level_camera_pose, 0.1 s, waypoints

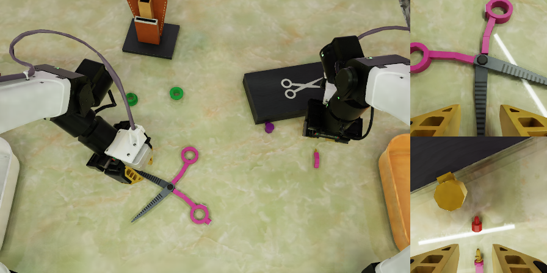R 265 671 321, 2 100 9, 98 -1 -19, 27. L -99 669 240, 63 71 -30, -43 0 -90, 32. Camera 707, 3 91 42, 100 -4 0
R566668330502600509598499481027 L475667310563571470457500410032

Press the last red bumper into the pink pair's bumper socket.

R567670331502600509598500482028 L478671309563571469457498410031
